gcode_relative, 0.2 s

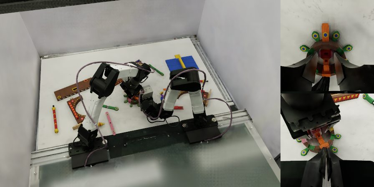R 218 -27 39, 96 17 -23, 17 -99 -2, 0. L 278 15 27, 33 25 -91, 60 -80 -1, 39. Camera -595 162 1148, 61 -14 -78, -22 -98 0

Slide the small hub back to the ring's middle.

T1 G91 G1 X-0.5 Y0.5 Z-0.1
T2 G91 G1 X0.3 Y-0.4 Z-0.7 A0.2 B0.2 C0.0 S38.0
